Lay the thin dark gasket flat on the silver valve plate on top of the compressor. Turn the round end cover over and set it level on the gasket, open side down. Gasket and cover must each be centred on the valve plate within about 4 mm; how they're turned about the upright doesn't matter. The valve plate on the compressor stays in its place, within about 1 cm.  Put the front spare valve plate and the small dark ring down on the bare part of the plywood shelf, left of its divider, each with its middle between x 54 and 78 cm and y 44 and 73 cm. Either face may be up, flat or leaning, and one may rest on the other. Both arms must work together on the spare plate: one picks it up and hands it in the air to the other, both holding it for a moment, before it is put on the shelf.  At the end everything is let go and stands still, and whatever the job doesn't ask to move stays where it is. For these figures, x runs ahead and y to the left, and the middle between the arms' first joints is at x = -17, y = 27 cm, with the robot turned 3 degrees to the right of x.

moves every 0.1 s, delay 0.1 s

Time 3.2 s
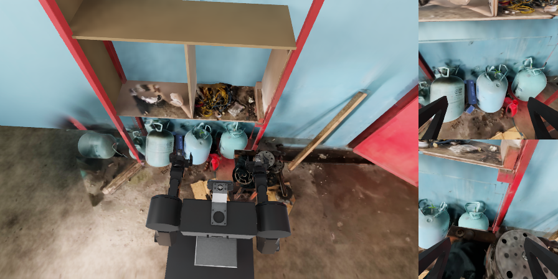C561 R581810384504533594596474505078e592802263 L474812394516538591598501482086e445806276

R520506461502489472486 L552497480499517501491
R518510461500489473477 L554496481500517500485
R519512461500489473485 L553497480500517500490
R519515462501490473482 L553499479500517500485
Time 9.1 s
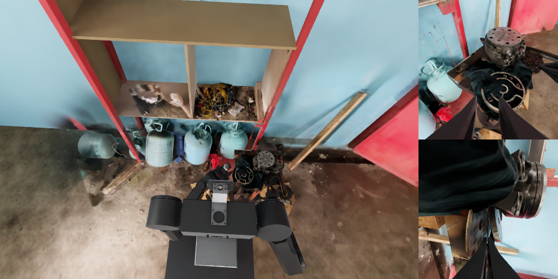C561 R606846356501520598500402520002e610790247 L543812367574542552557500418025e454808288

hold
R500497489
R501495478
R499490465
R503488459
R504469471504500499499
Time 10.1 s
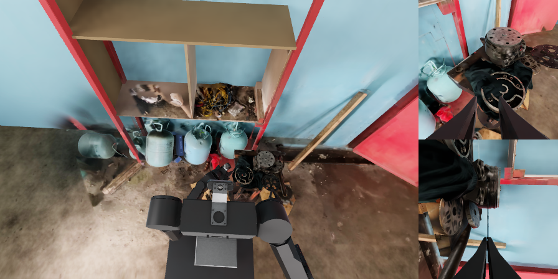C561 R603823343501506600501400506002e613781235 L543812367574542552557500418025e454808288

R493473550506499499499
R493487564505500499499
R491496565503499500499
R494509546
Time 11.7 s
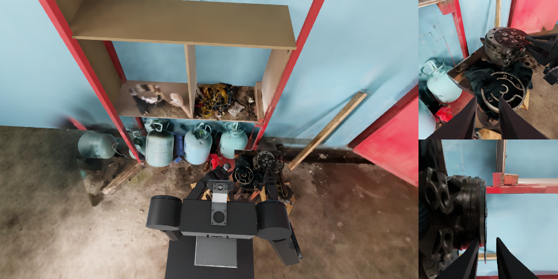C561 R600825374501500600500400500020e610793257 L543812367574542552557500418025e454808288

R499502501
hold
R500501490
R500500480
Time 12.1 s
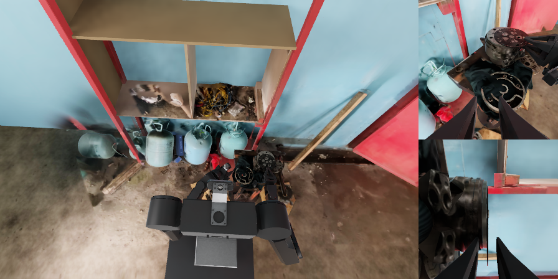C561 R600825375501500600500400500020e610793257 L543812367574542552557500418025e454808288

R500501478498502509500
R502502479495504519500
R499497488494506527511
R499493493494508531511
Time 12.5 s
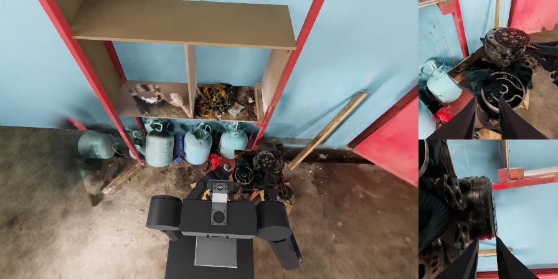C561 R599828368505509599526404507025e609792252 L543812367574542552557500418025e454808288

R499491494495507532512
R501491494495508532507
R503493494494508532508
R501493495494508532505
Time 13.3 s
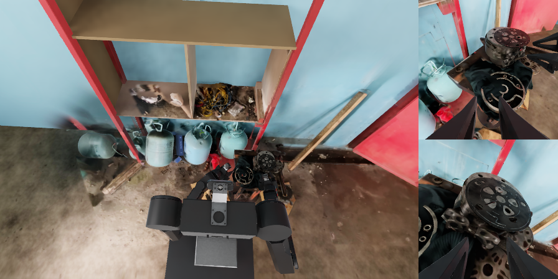C561 R597829367505536593594468507046e604793248 L543812367574542552557500418025e454808288

R505493501496507522508
R505492505498505515505
R502492512500503509500
R505490519
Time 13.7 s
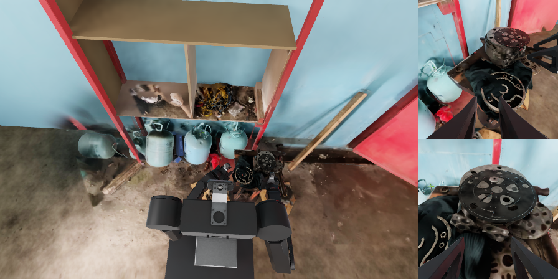C561 R597828368499544590600500501055e601795249 L543812367574542552557500418025e454808288

R504493520
R504497517
R504500509
R501501502
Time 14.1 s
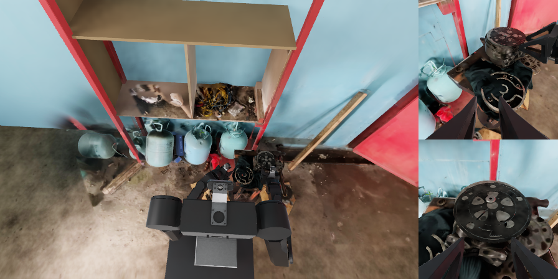C561 R599825375500542591600500500055e601797254 L543812367574542552557500418025e454808288

R500502499
hold
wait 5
R501500502
R502499505
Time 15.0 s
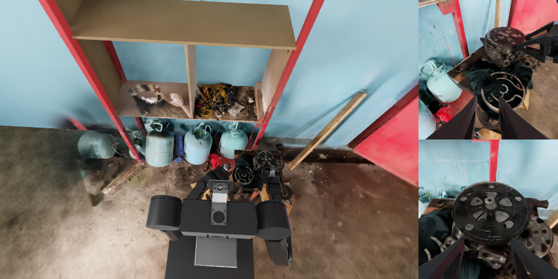C561 R599826375500543591600500500055e601797255 L543812367574542552557500418025e454808288

R502497508
R502495510
R502496507
R502497504
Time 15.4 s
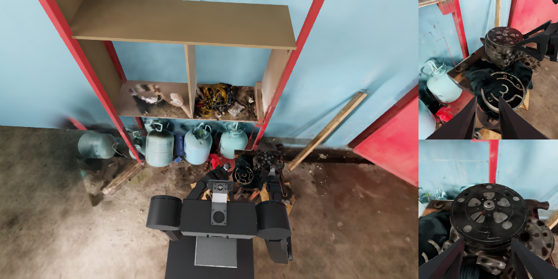C561 R599826377501543590600500499055e601798256 L543812367574542552557500418025e454808288

R501498502
R501498502
R501498502
R502498502
R502498501
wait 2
R500499500500500500518 L504507504496499505500
R500499500500500500518 L507515508493498509500
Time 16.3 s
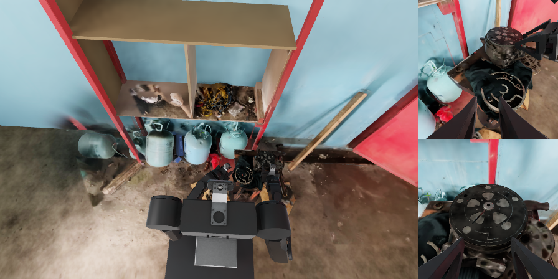C561 R599826378501543590600500499062e601798257 L542814367572547551558500418025e456808290

R500494492500499500510 L517523515489498514500
R500490484 L523532518484497519500
R498478480500498499500 L526534521483497520500e535493547
R498471478498496499500 L525536519483497521500e533488552
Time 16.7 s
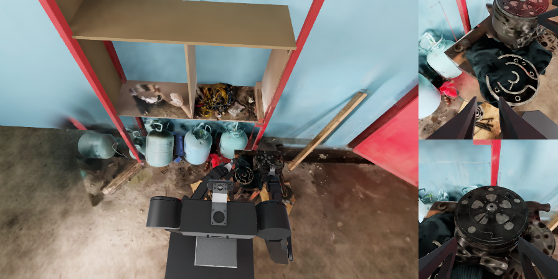C561 R597823374499544590600500501071e603796255 L548825374554573543563499422025e466807300

R492454485499492499500 L519531514487499517500
R487443489499490498500 L517523507490499511500
R475442491499489497496 L509515500494500507500
R466446491498489497500 L504507498498501502500e495495515
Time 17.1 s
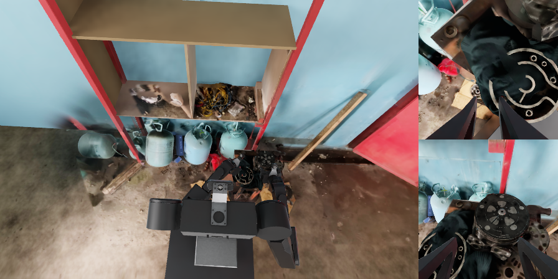C561 R592807370489551586599500513070e608793253 L553834379539586532565500424025e474803313

R456451493498489499489 L502501499e489496514
R449452497500489499492 L497501501502502503500
R447455497500489500490 L493503503
R449459496500490500494 L496502500
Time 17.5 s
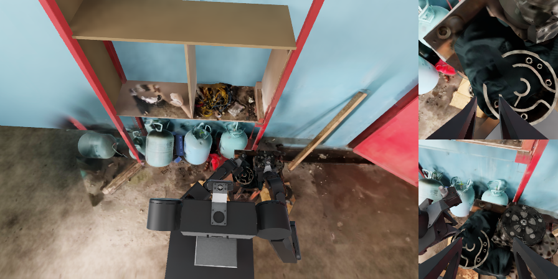C561 R578794367480557580597499525058e609794259 L555834378539586532564499423025e473802317

R459467497501492501494 L497502499e490497510
R470475498502494501500 L497502499e488496512
R485487498 L497500502
R492492499 L501497502
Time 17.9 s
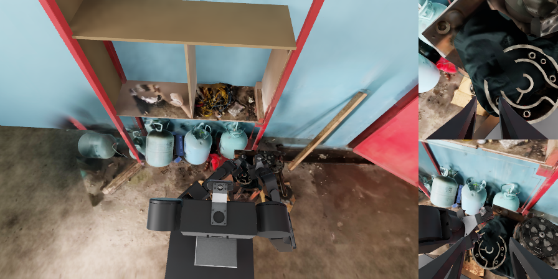C561 R564783367473558576594499534051e607797269 L554835378538587531564500423025e471802318

R497497498 L503497500
R497497498 L503498500
R497497498 L502498500
R498498498
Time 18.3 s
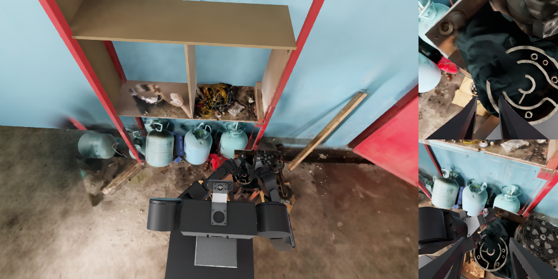C561 R563783366472558577594499534051e606798270 L554835379538587532564501423025e471801319

hold
hold
hold
hold
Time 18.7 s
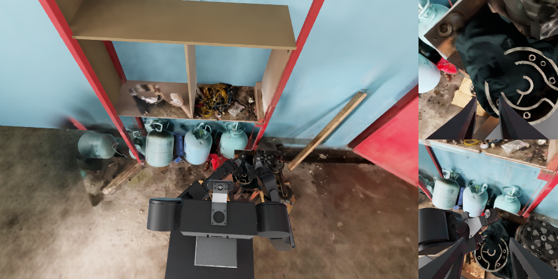C561 R563782366472557577594499534051e606798270 L554835378538587532564500423025e471801320

hold
L501511503
L504521506
L505529506
L507531504497500501500
L511525503e508492515
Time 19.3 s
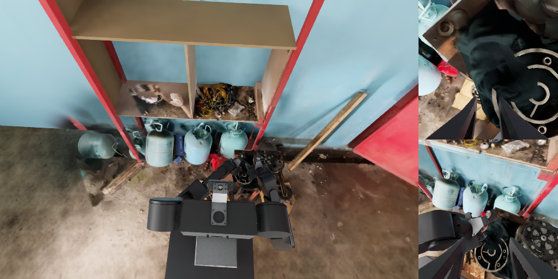C561 R563782366472557577594499534051e606798270 L554843382539586534564501424025e471800322

L514521501e510491516
L506520496498501504500
L499520491496500504500
L498519488496500503475
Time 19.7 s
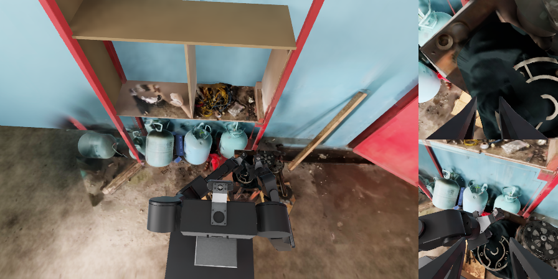C561 R563782366472557577594499534051e606798270 L559842386541584536564501424025e473797327

L497519488496500503475
L497518490496500503488
L496518490496500503500
L496517490496499503500
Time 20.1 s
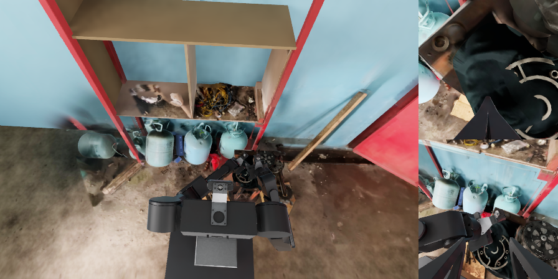C561 R563782366472557577594499534051e606798270 L560842385541584535564501423000e473797327

L496517491496500503500
L496517490496500503500
L495517491496499503500
L491508494498500500500
L486499496501502497500
L478479503507503489500
L474462510512503483500
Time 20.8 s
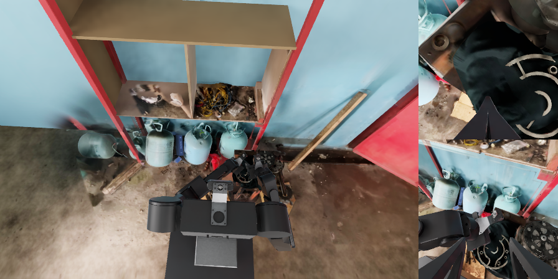C561 R563782366472557577594499534051e606798270 L556841385547581536561500421000e468798326

L483453513515504477500e457502494
L496452511516505474500e467500495
L498462507515506476500
L499467506513505475500
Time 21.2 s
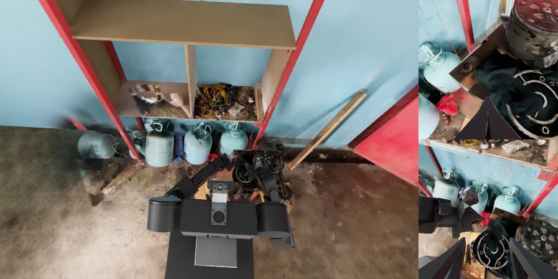C561 R563782366472557577594499534051e606798270 L552826391570555545555497417000e455798325

L497472505513504476500
L497475505512504476500
L496480507511504477500
L495481510511503478500
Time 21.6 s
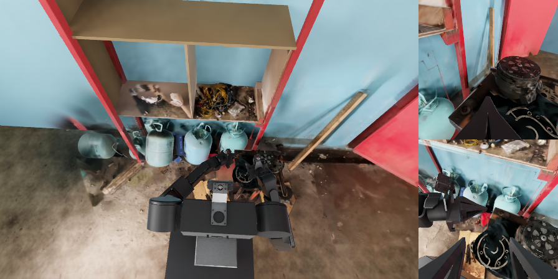C561 R563782366472557577594499534051e606798270 L554810392589508544545494411000e450797326

L495478514512503478500
L496473516514504478500
L499474515513504479500
L503475512512504479500
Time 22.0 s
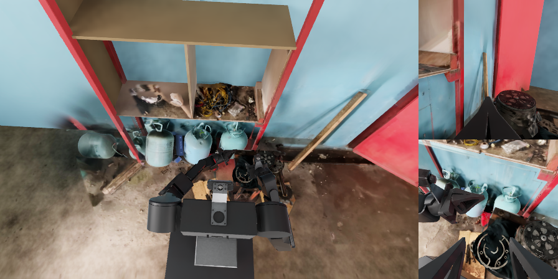C561 R563782366472557577594499534051e606798270 L549800397587469538539497408000e451794331

L510481506509504484500
L512488504506504490500
L508493501503502495500
L508497500
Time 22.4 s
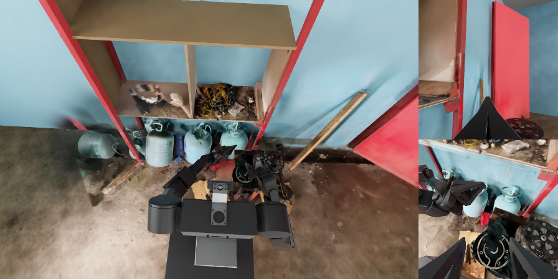C561 R563782366472557577594499534051e606798270 L550795400581451531535499406000e455791337

L507496497
L507495497
L507495497
L506496497
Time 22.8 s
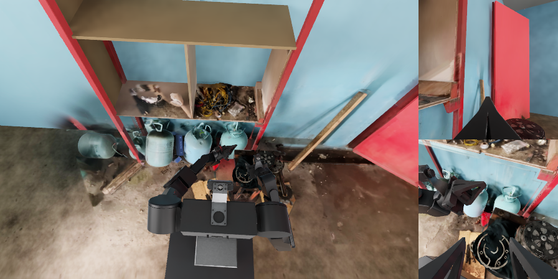C561 R563782366472557577594499534051e606798270 L551795399581451531535499406000e456791337

L503497498
L501498499
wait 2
L501505497498500506514
L502511495495499511506
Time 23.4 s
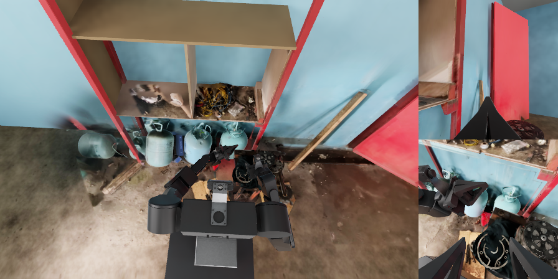C561 R563782366472557577594499534051e606798270 L552795399583453531535499406001e456791337

L499514489492498516506
L494524487488496523500
L490525485488495525507
L493519485488496524506
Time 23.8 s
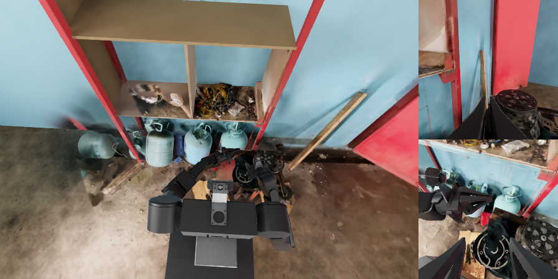C561 R563782366472557577594499534051e606798270 L555807396592493540540498408007e453795331

L497514484488497523508
L497516485489497523505
L497519484488497524509
L499523482487497525507
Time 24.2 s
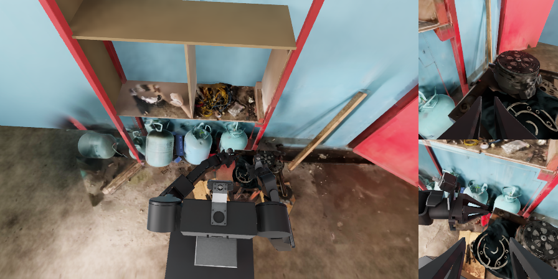C561 R563782366472557577594499534051e606798270 L553817392583537543546498411017e452797326

L505523480487498523507
L511523480487498523500
L514525483487499523500
L514528488486499523500
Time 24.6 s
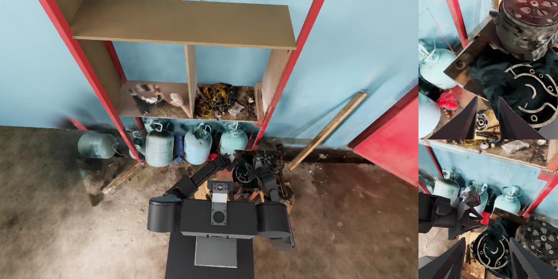C561 R563782366472557577594499534051e606798270 L553827385563569536551499414023e457797327

L509526498490498519500
L506521502493498514500
L500515501495499508500
L499507502499500503500
